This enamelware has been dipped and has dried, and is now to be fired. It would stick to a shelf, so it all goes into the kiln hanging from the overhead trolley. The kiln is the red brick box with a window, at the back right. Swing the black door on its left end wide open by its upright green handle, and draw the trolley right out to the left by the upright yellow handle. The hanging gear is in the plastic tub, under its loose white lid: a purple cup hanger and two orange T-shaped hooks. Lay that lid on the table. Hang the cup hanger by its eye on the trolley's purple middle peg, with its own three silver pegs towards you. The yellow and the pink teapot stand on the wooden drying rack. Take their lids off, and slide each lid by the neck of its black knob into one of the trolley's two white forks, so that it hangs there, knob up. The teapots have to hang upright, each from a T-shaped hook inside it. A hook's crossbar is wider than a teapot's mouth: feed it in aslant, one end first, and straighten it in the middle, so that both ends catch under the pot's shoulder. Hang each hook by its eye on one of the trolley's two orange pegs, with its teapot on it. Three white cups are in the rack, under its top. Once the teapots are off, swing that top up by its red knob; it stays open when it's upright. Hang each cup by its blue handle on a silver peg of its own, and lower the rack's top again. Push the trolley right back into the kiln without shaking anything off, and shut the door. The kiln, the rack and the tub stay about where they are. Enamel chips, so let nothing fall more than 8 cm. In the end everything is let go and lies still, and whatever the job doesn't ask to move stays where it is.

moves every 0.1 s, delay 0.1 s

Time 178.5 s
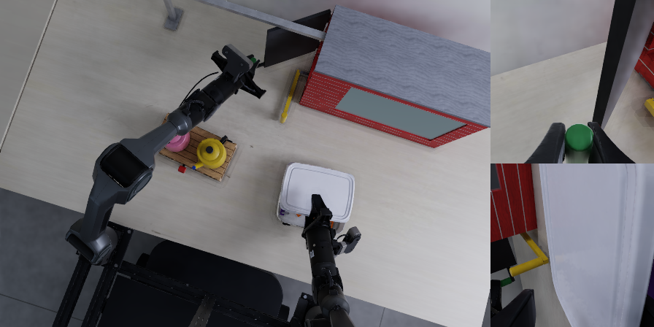C583 R547786258497551586487585449059 L506782357556546569577501437016

R501496499503499499500 L499496564511493491500
R501499498 L504497560510494492500
R501500498 L507497547508496494500
R501500498 L507498534505497496500
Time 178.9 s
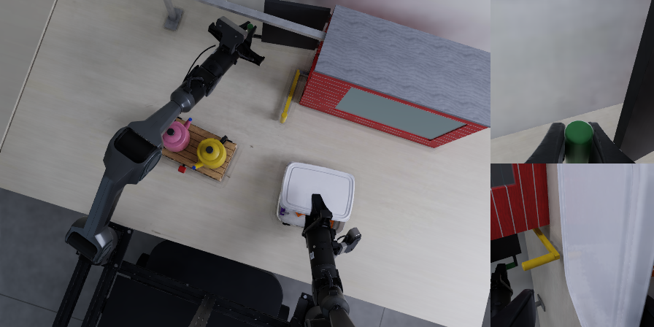C583 R547785259497549587488586451059 L507782378554532578582501443016

R501499498 L504500518502499498500
L501501508
L499501503
L499501502
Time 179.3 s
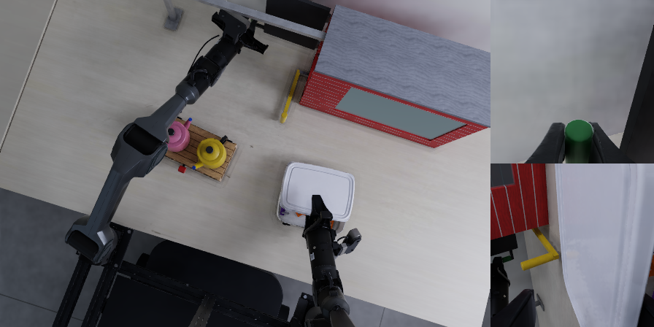C583 R547786258497549587488586451059 L508782383554530579582501443016

L498501501
L498501501
L498501501
R500499500501500500460 L499501500500499499523
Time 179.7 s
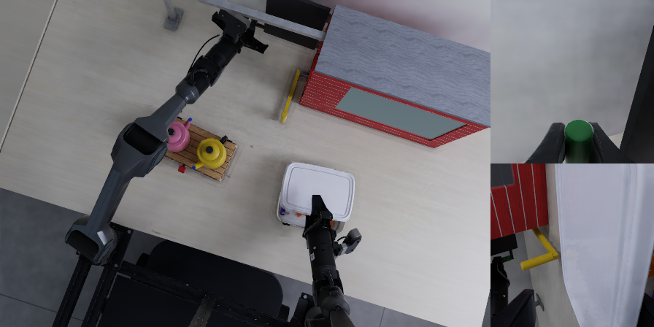C583 R547786258497549587489586451059 L508782383554530579582501443016

R500500500501500500460 L499501500500499499523
R500500501501500500460 L500500500500500500514
R500501501500500500475
R500502500499500500491
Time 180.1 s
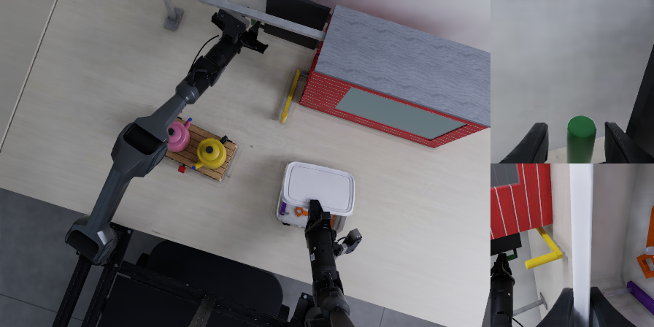C583 R547785258497547588488587453008 L508783383554530579583499444038

R500503499499500500494
R500503500499500500494
R500502500499500500494
R500502499
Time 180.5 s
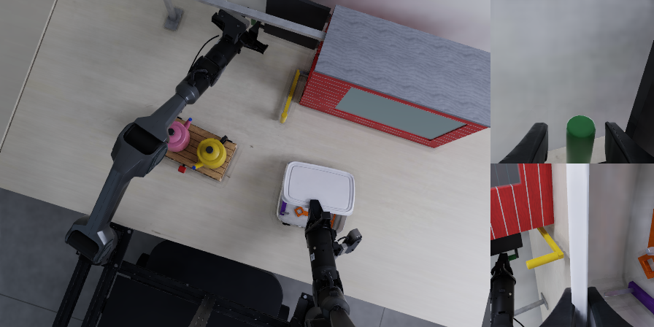C583 R547785258497547588488587453007 L508783383554530579583499444038

R500502499
R500488499 L493495489
R500474499 L486493479
R517470498499507500494 L488490463497502502500
